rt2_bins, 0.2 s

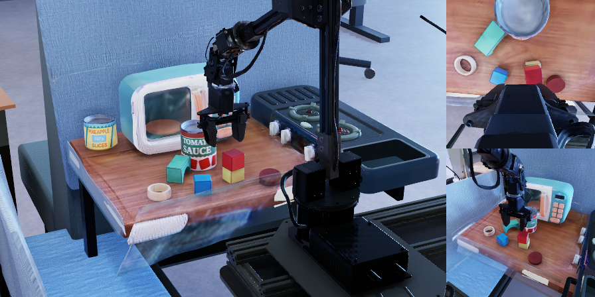R 283 43 99, 0 0 -100, 9 -100 0, 48. Camera -889 554 638, 84 -36 -40, -40 -92 0

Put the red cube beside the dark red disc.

0 128 123 126 128 128 137 36
